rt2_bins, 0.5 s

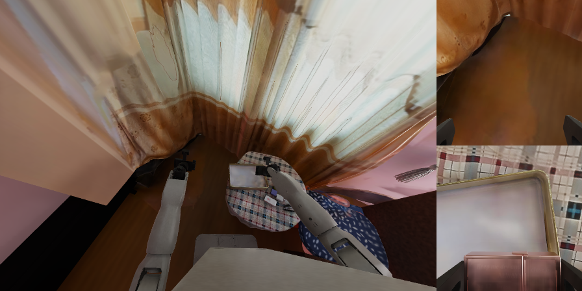R 563 -257 116, 41 1 -91, -13 -99 -7, 75. L 588 289 218, 76 7 -65, -5 -99 -17, 89. Base. Camera 162 60 966, 60 1 -80, 1 -100 0

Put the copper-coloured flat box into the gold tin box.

0 161 158 113 121 130 148 160 128 128 128 128 128 128 1 128 128 128
